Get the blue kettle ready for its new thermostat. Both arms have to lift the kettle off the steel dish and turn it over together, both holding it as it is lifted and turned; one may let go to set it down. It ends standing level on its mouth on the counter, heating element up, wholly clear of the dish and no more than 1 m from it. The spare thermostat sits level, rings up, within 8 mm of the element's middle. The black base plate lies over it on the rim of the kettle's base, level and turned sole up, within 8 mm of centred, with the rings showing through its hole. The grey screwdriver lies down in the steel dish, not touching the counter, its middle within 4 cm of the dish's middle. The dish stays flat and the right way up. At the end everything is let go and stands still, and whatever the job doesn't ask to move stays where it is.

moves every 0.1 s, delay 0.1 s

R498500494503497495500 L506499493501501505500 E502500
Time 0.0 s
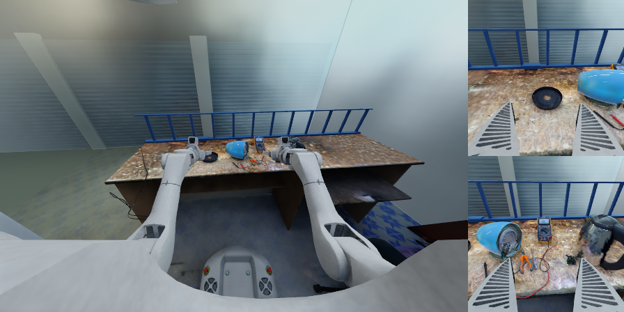C533 R565616439497546589600499504119e557593282 L445615438495544589600503504119e439592280 E500533

R496500488506494489500 L511499485502501510500
R494502483508491485500 L514500479503502514500
R495503481509491485500 L514501477503502515500
R496503480509491484500 L514502475503502516500
R494503480509490484500 L514502475503503516500
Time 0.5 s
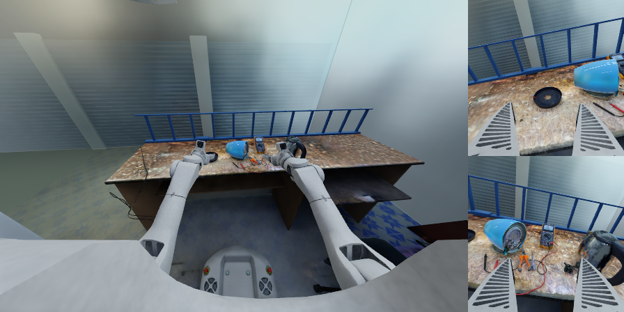C533 R562615433494534594596475515119e566598270 L453614428489538592597526501119e438595273 E500533

R494503480509489484500 L514502475503504515500
R493503480509489485500 L513502475503504515500
R493503480509489485500 L513503475504504515500
R492503480509489485500 L513504475504504515500
R492504480508488485500 L514505474503505514500
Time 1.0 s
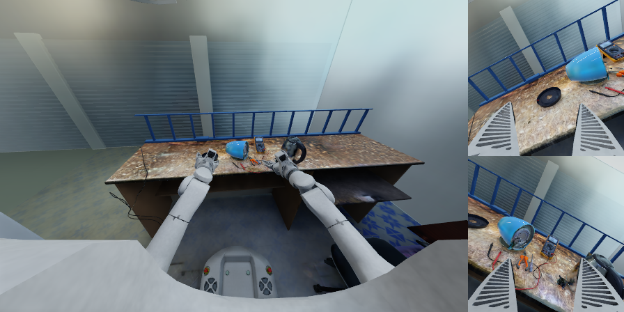C533 R560614424483520596582449525119e579599257 L461615417486530595586550497119e434597264 E500533

R493504480508488485500 L514504474503506514500
R493504480509488485500 L513504474504506514500
R492504480509487486500 L513505474504506514500
R492503480508487486500 L513506474503507513500
R493502480508487486500 L513506474503508513500
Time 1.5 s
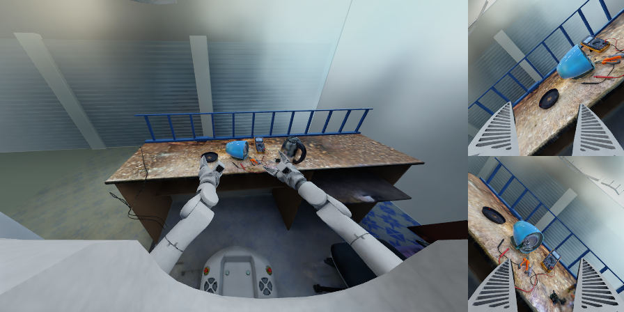C533 R557614416467511594561427530119e592596251 L468617404491522597571569491119e427596256 E500533

R493502480508487487500 L513506474503508513500
R493503480508486487500 L513507474503509513500
R493502481508486487500 L512507474503509512500
R494500482508486487500 L512508473503509512500
R494499482508485487500 L513509473503510512500
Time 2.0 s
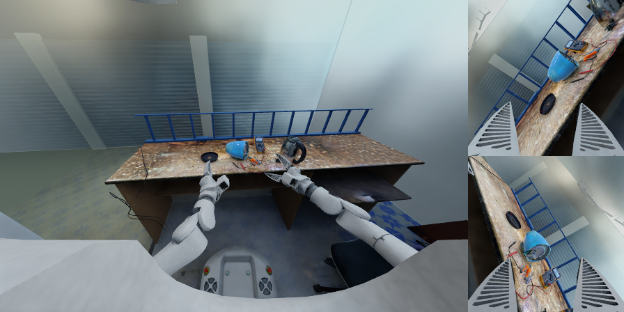C533 R554614406448507585536411530119e603591253 L475620392502516599553584486119e417592249 E500533

R494499482508485487500 L513509473503511511500
R495498483508485488500 L512510473503511511500
R494497484508485488500 L512511473503511511500
R495496484508485488500 L512511473502511511500
R495496484508485489500 L512511473502512510500
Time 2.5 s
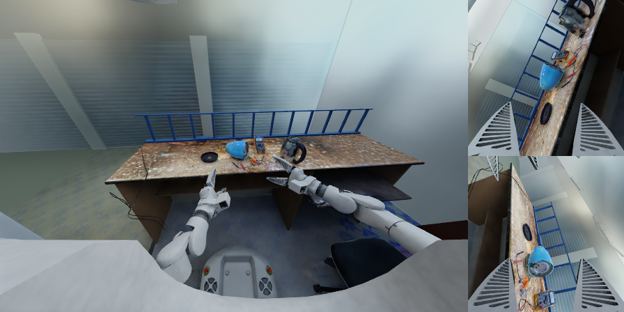C533 R550614397427510568506402521119e610584263 L481625379519513597531593482119e406584245 E500533

R496496484507484489500 L512511473502512510500
R496495485507484489500 L512512472502512511500
R497493486507484489500 L512512472501512510500
R496494486507484489500 L511511473501512510500
R497493487507485489500 L512511472502512510500
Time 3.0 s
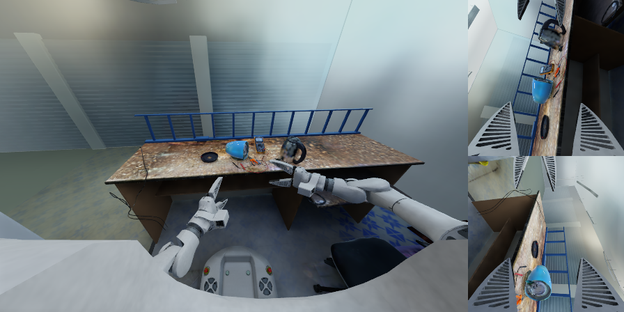C533 R548614389415518549485402510119e613578275 L486629367534514593512597480119e398577245 E500533

R496492487507485490500 L512512472502513510500
R497493487506486490500 L510512474501512510500
R497493490506488492500e509479517 L508510479501509509500
R497494491505490493500e509481512 L508508482501507506500
R503493500504495495500 L505505489500505503500
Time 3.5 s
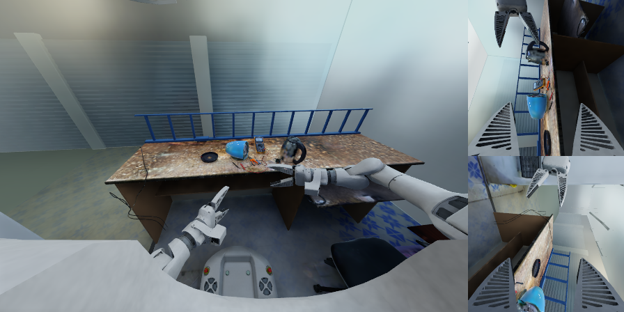C533 R546612382409528531469405494119e615570284 L491634357548518586494598482119e392570246 E500533

R501494499503496497500 L504505491500504503500
R498501494502495496500 L504504491501504503500
R498499495502495496500 L504505490500504503500
R498499495502495497500e505489505 L503504492500503503500
R499499495501496498500e506488504 L503503492500503503500
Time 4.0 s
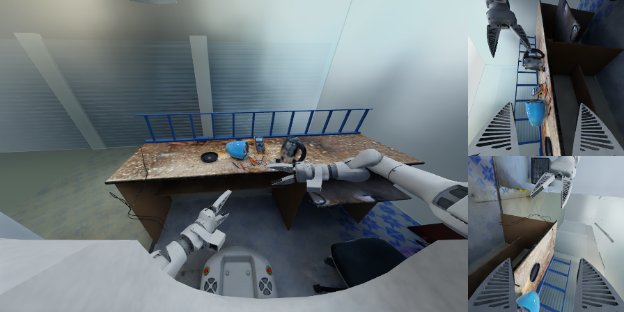C533 R545613378409533524464407489119e616566287 L493635353552520583488598484119e391568247 E500533

R501493501503497498500 L503504492500503502500
R499493501503497498500 L503504492500503502500
R499499498502497497500 L504504493500503502500
R499500498 L502503495
L501502497
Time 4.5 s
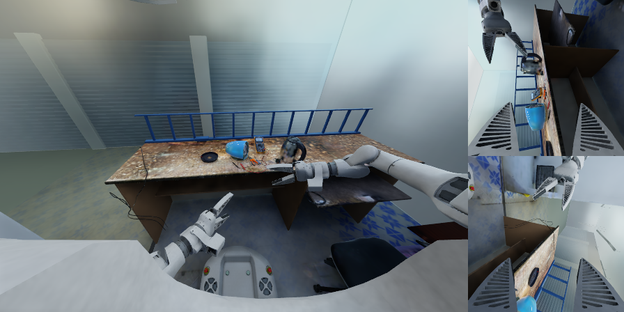C533 R545611379409534522462409485119e617564288 L494636351554521581485598484119e390566247 E500533

hold
hold
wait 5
B505498504
B509495507
B513493509
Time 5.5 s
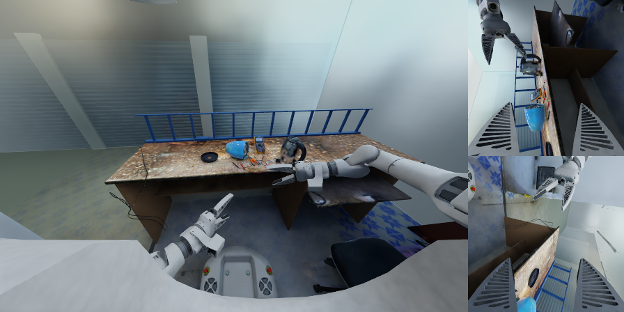C533 R545611379409535521462409485119e618563290 L494636351554522581485598484119e391566248 E500533

B516490510
B518489511
B519488511
B519488511
B519488511
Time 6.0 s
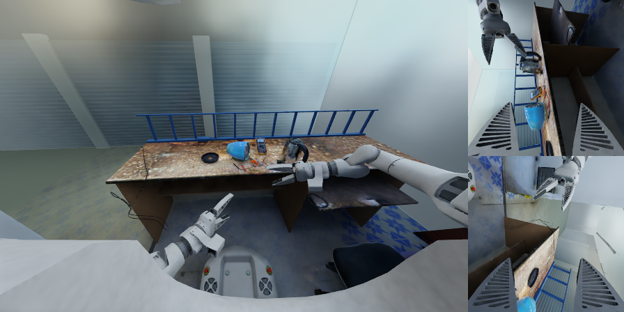C533 R546610380409535522461409485119e618562289 L494635353555522581485598484119e390565250 E500533

B519488511
B519488511
B519488511
B519488510
B519488510
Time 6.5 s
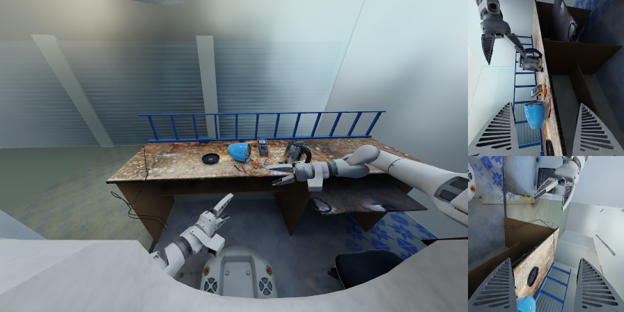C533 R546614375409535522462409485119e618566284 L495639347555522581485598484119e390569245 E500533

B519488511
B519488511
B519488511
B519488511
B519487511
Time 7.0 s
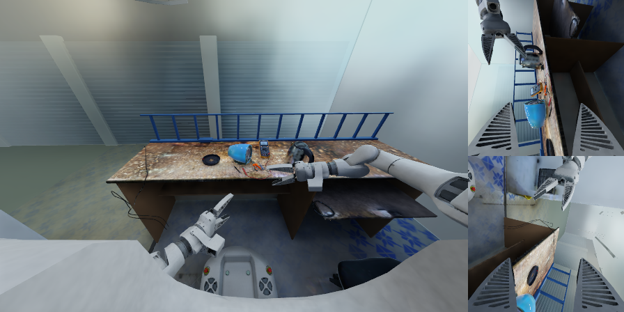C533 R545605375409535522462409485119e617558284 L494630347555522581485598484119e389560245 E500533

B519487510
B519487510
B519488511
B518488511
B518488511
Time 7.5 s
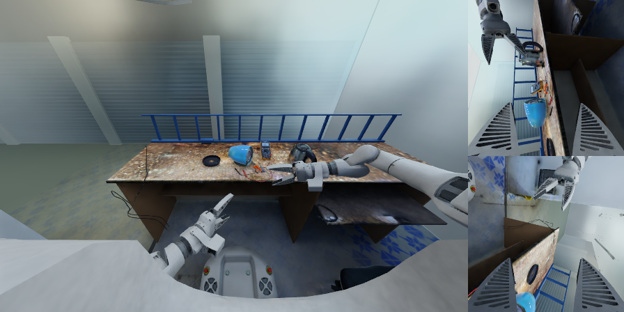C532 R546608381409535521462409485119e619560291 L495633353554522581485598484119e392563249 E500533

B518488511
B519488511
B519488511
B519488511
B519488510
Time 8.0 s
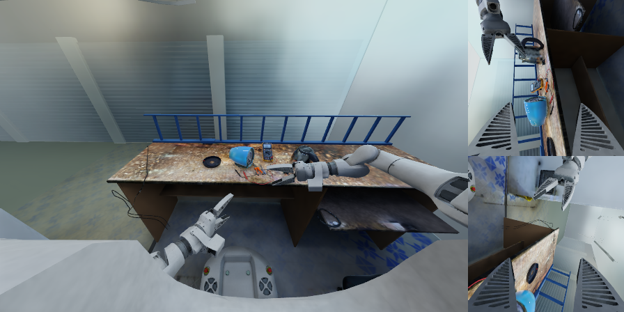C533 R544610378409535522462409485119e617563288 L493636351555522581485598484119e389566248 E500533

B519488510
B519488511
B519487511
B519487511
B518487511
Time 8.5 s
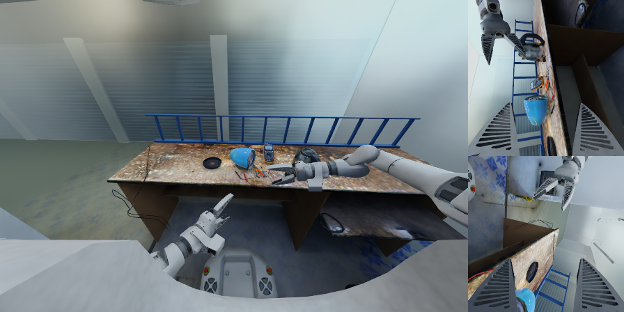C532 R547606383409535522462409485119e619558292 L496631355555522581485598484119e391561252 E500533

B518488511
B518488511
B519488511
B519488511
B519488510
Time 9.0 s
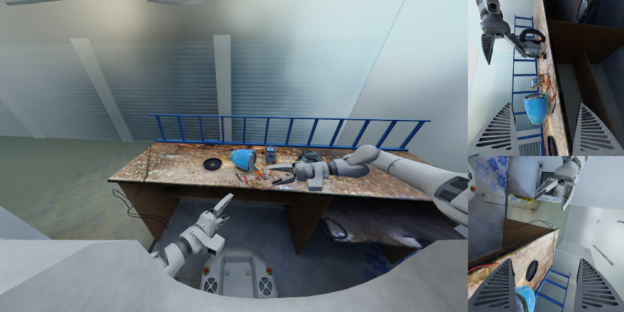C533 R544609380409535523461409485119e615561289 L493634353555522580485598484119e387564250 E500533

B519488511
B519488511
B518487511
B518487511
B518487510
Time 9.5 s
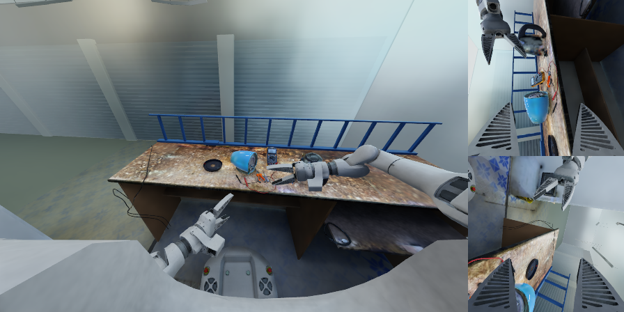C533 R545611375409535523461409485119e617563285 L494636349555522580485598484119e389566246 E500533

B519488511
B519488511
B519488511
B519488511
B519488511
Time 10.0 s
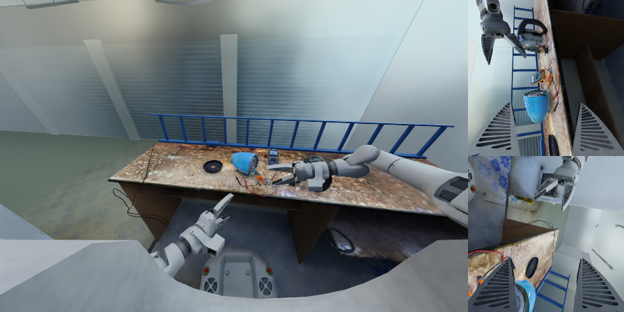C533 R547610381409535522462409485119e619563291 L495635354555522581485598484119e391565251 E500533

B518487511
B518487511
B518487511
B518488510
B519488511
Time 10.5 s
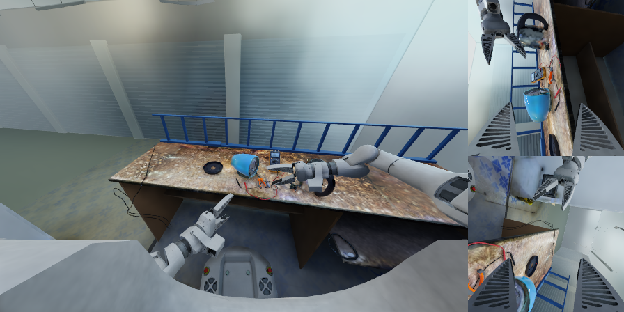C534 R545616379409535523461409485119e617568288 L494641352556522580485598484119e389571250 E500533

B519488510
B519488511
B519487511
B518487511
B518487511
